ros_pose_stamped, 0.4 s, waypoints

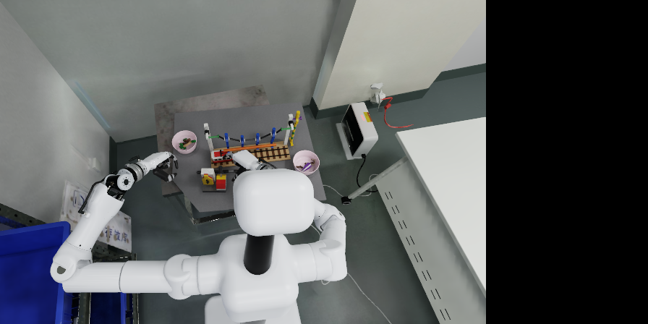R 439 60 102, -5 83 -55, 91 27 32, 90, tips -40 97 193, -38 201 201, -50 121 152, -70 125 143, -91 131 136. L 398 257 203, -10 -64 -76, 99 -15 0, 19, tips 22 101 201, 22 156 213, 33 118 159, 55 122 155, 77 127 151. Camera -101 28 1124, 48 -3 -88, -11 -99 -2
right_pose: {position: {x: 0.4395, y: 0.0604, z: 0.1018}, orientation: {x: -0.463, y: -0.748, z: -0.387, w: 0.275}}
right_gripper: {position: 0.0899}
right_thumb: {thumb_x: -0.0404, thumb_y: 0.0972, thumb_z: 0.1926}
right_index: {index_x: -0.0381, index_y: 0.2006, index_z: 0.2007}
right_middle: {middle_x: -0.0500, middle_y: 0.1215, middle_z: 0.1520}
right_ring: {ring_x: -0.0702, ring_y: 0.1250, ring_z: 0.1432}
right_little: {little_x: -0.0910, little_y: 0.1306, little_z: 0.1360}
left_pose: {position: {x: 0.3977, y: 0.2573, z: 0.2025}, orientation: {x: 0.714, y: 0.611, z: -0.261, w: 0.223}}
left_gripper: {position: 0.0187}
left_thumb: {thumb_x: 0.0217, thumb_y: 0.1010, thumb_z: 0.2013}
left_index: {index_x: 0.0223, index_y: 0.1564, index_z: 0.2128}
left_middle: {middle_x: 0.0331, middle_y: 0.1182, middle_z: 0.1593}
left_ring: {ring_x: 0.0548, ring_y: 0.1218, ring_z: 0.1546}
left_little: {little_x: 0.0767, little_y: 0.1267, little_z: 0.1509}

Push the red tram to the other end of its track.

right_pose: {position: {x: 0.4422, y: 0.0704, z: 0.1090}, orientation: {x: -0.405, y: -0.860, z: -0.266, w: 0.162}}
right_gripper: {position: 0.0947}
right_thumb: {thumb_x: -0.0404, thumb_y: 0.0980, thumb_z: 0.1926}
right_index: {index_x: -0.0384, index_y: 0.1999, index_z: 0.2011}
left_pose: {position: {x: 0.3977, y: 0.2572, z: 0.2025}, orientation: {x: 0.714, y: 0.611, z: -0.261, w: 0.223}}
left_gripper: {position: 0.0253}
left_thumb: {thumb_x: 0.0217, thumb_y: 0.1015, thumb_z: 0.2012}
left_index: {index_x: 0.0223, index_y: 0.1559, index_z: 0.2127}
